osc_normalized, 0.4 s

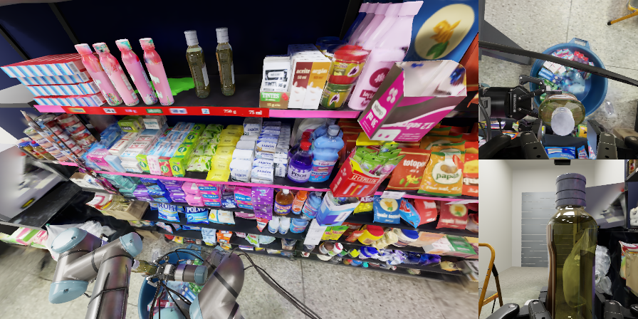R 169 576 804, -7 100 0, 100 7 0, 52. L 159 583 983, 0 0 -100, -8 100 0, 56. Camera 80 -16 1773, 69 16 -70, 15 -99 -8

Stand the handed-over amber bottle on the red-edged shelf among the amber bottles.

[0.003, -0.030, 0.087, 0.000, 0.000, 0.000, 0.72, -0.035, -0.004, 0.111, 0.000, 0.000, 0.000, -0.29]
